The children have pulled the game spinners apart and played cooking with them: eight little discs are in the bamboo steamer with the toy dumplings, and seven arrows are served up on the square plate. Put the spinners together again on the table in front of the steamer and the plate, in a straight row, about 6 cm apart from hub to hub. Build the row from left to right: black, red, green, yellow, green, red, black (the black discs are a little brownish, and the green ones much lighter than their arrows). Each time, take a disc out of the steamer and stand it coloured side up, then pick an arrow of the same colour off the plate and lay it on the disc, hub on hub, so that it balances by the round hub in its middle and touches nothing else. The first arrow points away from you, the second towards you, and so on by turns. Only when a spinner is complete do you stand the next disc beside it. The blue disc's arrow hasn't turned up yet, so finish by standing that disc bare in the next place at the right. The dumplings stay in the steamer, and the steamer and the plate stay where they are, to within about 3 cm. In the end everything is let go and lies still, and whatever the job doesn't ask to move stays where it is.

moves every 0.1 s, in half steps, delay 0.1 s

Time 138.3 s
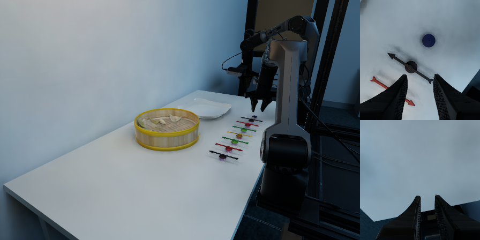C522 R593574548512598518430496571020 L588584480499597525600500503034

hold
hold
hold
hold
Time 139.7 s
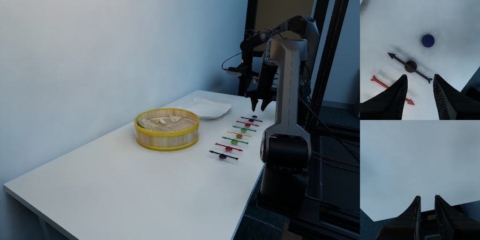C522 R593574548512598518430496571020 L588583480500597525600499504034

done
